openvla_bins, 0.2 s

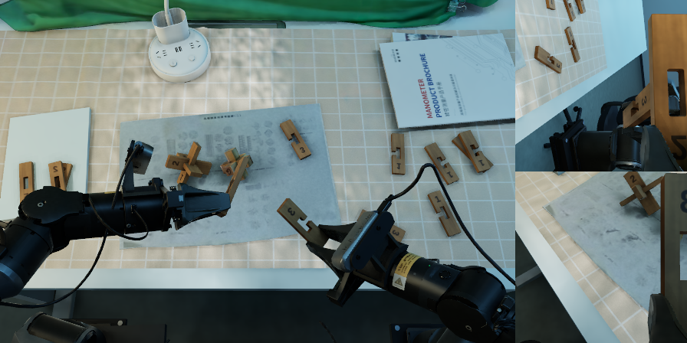R 93 101 669, -69 -21 70, 58 -74 35, 25. L -56 44 638, 94 -7 34, 32 -23 -92, 24. Camera 855, 0 -38 -92

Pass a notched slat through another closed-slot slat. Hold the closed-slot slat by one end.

118 125 122 133 123 127 0 132 130 123 125 134 129 0
